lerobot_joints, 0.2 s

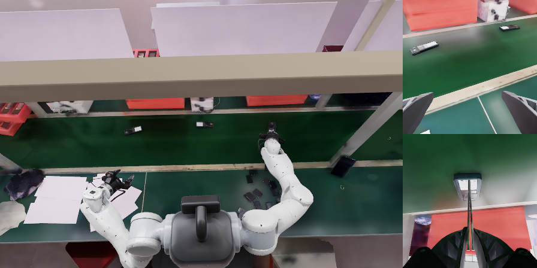R joints -44 -40 31 -64 -98 -10 28, 648 -444 107, 81 -29 -51, 34 94 0, 6. L joints 100 -74 -141 -114 17 38 -83, 359 405 174, 77 -32 -56, -37 -93 1, 80. Camera -172 -14 1354, 55 1 -84, -2 -100 -2
{"right_j1.pos": -43.6, "right_j2.pos": -40.3, "right_j3.pos": 31.4, "right_j4.pos": -63.8, "right_j5.pos": -98.1, "right_j6.pos": -10.3, "right_j7.pos": 27.8, "right_grip.pos": 8, "left_j1.pos": 100.3, "left_j2.pos": -73.6, "left_j3.pos": -140.9, "left_j4.pos": -113.6, "left_j5.pos": 17.3, "left_j6.pos": 37.8, "left_j7.pos": -83.1, "left_grip.pos": 100}

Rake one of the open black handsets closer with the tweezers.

{"right_j1.pos": -47.1, "right_j2.pos": -34.9, "right_j3.pos": 32.0, "right_j4.pos": -73.2, "right_j5.pos": -95.3, "right_j6.pos": -11.2, "right_j7.pos": 31.6, "right_grip.pos": 0, "left_j1.pos": 100.3, "left_j2.pos": -73.6, "left_j3.pos": -140.9, "left_j4.pos": -113.6, "left_j5.pos": 17.3, "left_j6.pos": 37.8, "left_j7.pos": -83.1, "left_grip.pos": 100}
